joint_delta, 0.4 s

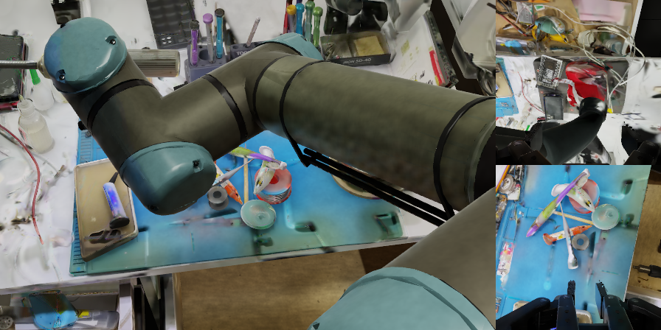R joints 118 -68 97 -127 -102 -73, 518 68 112, 18 -13 -97, -97 -20 -16, 25. L joints 110 -114 106 -110 -100 18, 371 522 416, 48 -1 -88, 1 100 -1, 87. Camera -7 -3 845, 59 -5 -80, -13 -99 -4

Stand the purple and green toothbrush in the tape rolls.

R478485488556525664501
